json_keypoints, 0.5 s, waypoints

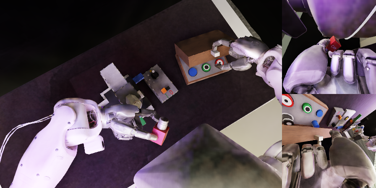R 346 -359 178, 29 44 -85, -88 48 -5, 50, tips -61 -64 200, -56 -121 199, -28 -76 100, -9 -79 93, 10 -87 83. L 241 -5 349, -92 -38 0, 24 -57 -78, 34, tips -51 75 197, -50 119 198, -23 75 103, -3 77 97, 16 85 87. Camera 247 38 952, 17 -11 -98, -54 -84 0
{"right": {"points": [311.0, -412.6, 279.8, 376.9, -376.1, 180.1, 315.8, -342.7, 176.4], "thumb": [-60.7, -64.0, 199.9], "index": [-55.8, -121.3, 199.2], "middle": [-27.5, -76.4, 99.7], "ring": [-8.8, -79.1, 93.2], "little": [9.5, -86.8, 82.8]}, "left": {"points": [351.3, 41.5, 349.6, 247.0, -20.1, 328.2, 234.1, 10.9, 370.4], "thumb": [-51.0, 75.0, 197.3], "index": [-50.3, 119.1, 198.2], "middle": [-22.6, 75.3, 102.8], "ring": [-2.9, 77.2, 96.9], "little": [15.7, 84.6, 87.1]}}

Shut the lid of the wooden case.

{"right": {"points": [305.5, -410.3, 277.9, 373.4, -375.3, 178.5, 310.1, -340.7, 173.8], "thumb": [-60.4, -64.7, 199.8], "index": [-55.4, -120.6, 199.1], "middle": [-27.6, -76.5, 99.6]}, "left": {"points": [351.4, 41.4, 349.7, 245.4, -16.1, 334.1, 235.9, 6.6, 365.0], "thumb": [-51.2, 74.5, 197.5], "index": [-50.2, 118.8, 198.1]}}
